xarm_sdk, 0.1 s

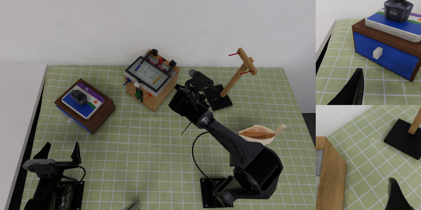R 355 -203 208, 54 -41 -74, -63 -78 -3, 35. L 163 299 147, 98 -2 -21, 0 -100 6, 100. Camera -9 4 851, 44 -8 -90, -2 -100 7
right.set_servo_cartesian([354.6, -203.0, 208.3, -177.3, -42.5, -40.8])
right.set_gripper_position(295)
left.set_servo_cartesian([163.3, 299.1, 147.5, 163.1, -77.1, 16.3])
left.set_gripper_position(850)

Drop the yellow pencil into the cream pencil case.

right.set_servo_cartesian([377.6, -137.6, 225.0, -176.9, -49.5, -32.7])
right.set_gripper_position(300)
left.set_servo_cartesian([163.3, 299.1, 147.6, 163.0, -77.1, 16.3])
